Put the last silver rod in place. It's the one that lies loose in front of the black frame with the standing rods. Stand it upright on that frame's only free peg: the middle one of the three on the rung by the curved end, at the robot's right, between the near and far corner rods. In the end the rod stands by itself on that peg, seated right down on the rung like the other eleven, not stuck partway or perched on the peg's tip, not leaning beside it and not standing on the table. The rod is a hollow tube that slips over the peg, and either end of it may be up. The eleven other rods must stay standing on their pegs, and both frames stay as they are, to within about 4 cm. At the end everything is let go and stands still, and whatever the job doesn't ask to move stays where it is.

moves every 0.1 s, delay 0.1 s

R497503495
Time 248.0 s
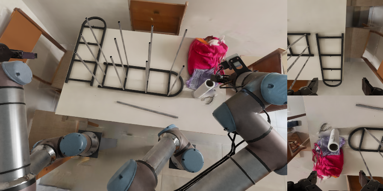C573 R589657319510587548401504513088 L366656350508587548401501515088

R494506490
R485515480498497499500
R478524471497495498500
R465537464494489496500
R455548459490484494500
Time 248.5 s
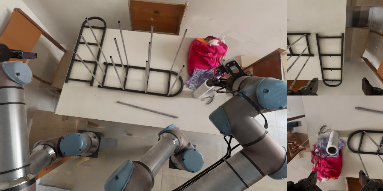C573 R584663313509588546401506509088 L366656350508587548401501515088

R444559460486477492490
R436567461483472490490
R430572466482469489482
R427575470481468488482
R426577475481468487484
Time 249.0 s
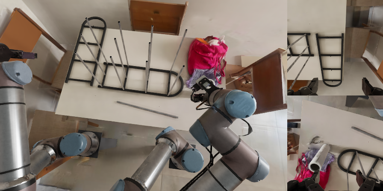C573 R564682302507594533403514479074 L366656350508587548401501515088

R425578479481468487484
R425579484481468488484
R424580487482468488485
R423580490482468488484
R423580493482468488485
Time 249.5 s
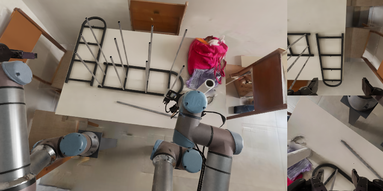C573 R544703298509598518416517449054 L366656350508587548401501515088

R423581495481468487486
R423581498481468487486
R424581500480466487491
R425581503480465486492
R430575506480466487500
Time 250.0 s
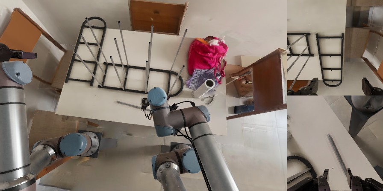C573 R521727298519598502441513421040 L366656350508587548401501515088

R435570508481467487500
R443563510483472489500
R450556511486475491500
R460547512490483494500
R468539513494489496500
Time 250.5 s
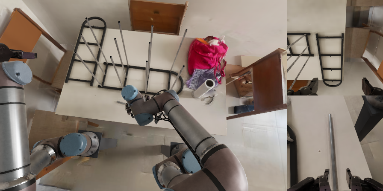C573 R504747301531595492468502405038 L366656350508587548401501515088

R478528512497494498500
R486520511498497499500
R492512509
R495507506
R497504504
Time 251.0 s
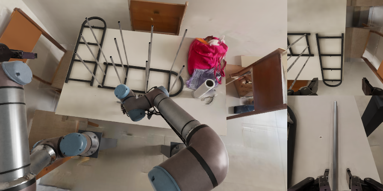C573 R498754304533594491473500404038 L366656350508587548401501515088

R498502502
R499501501
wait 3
R500504501
R500508501
R500511502500501500500
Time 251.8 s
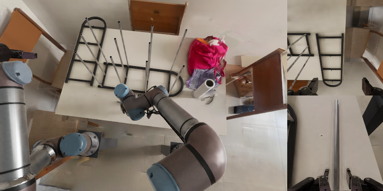C573 R498755305533594491474500404038 L366656350508587548401501515088

R501514502
R501514500500502500495
R502512500500502500495
R502509499500501500493
R502507499
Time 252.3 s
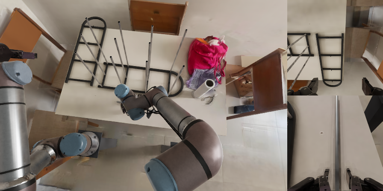C573 R498758306532594491473500404034 L366656350508587548401501515088

R502504499
R501503499
R501502499500500499469
R501501499500500499469
R501501499500500499469
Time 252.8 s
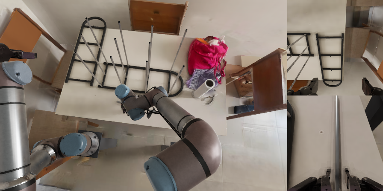C573 R498759306533594491473500404031 L366656350508587548401501515088

hold
R501500499500500500485
R501500499500500500490
R501500499500500500490
R500500499500500500490
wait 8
R501495499
R502489499
R509477497500500502490
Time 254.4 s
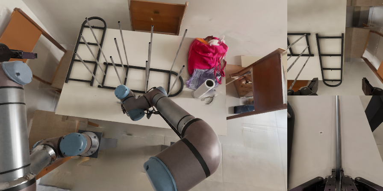C573 R498759305534594491473500404010 L366656350508587548401501515088

R515466496501500503490
R527453493502499509490
R537443489504499514490
R550433487506498523490
R559426485508497531490
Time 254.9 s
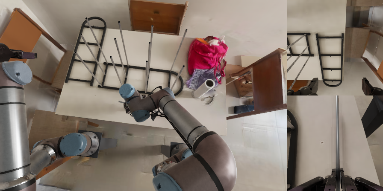C573 R506746303526596492473500404010 L366656350508587548401501515088

R566422486509496536490
R570419487510495539490
R572419491511495541490
R573418495512495542490
R573418502512495543490
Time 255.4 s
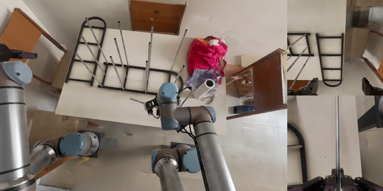C573 R529721299483598500478496402010 L366656350508587548401501515088

R572417508512495544490
R569417518513496545490
R566418525512496546490
R560424534512496547490
R554430541511497547490
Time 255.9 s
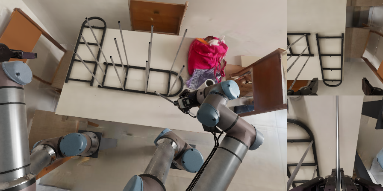C573 R547700302444583506485497401011 L366656350508587548401501515088

R545439551509497547490
R537447558508496546490
R524459574506494541490
R512469588504492536490
R497485593503493525490
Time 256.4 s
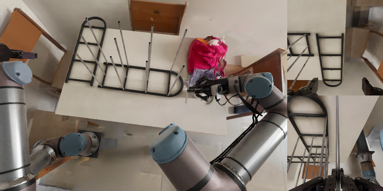C573 R558684319412547507491499400011 L366656350508587548401501515088

R484498594502495516490
R475510582501497509490
R469517571501499504490
R470519555
R472518543
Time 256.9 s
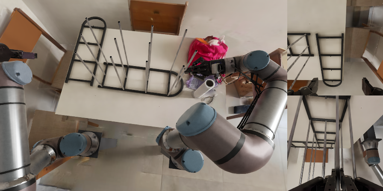C573 R552685344406534504496499400011 L366656350508587548401501515088

R478515530
R484511521
R490507513
R494504508
R497502504
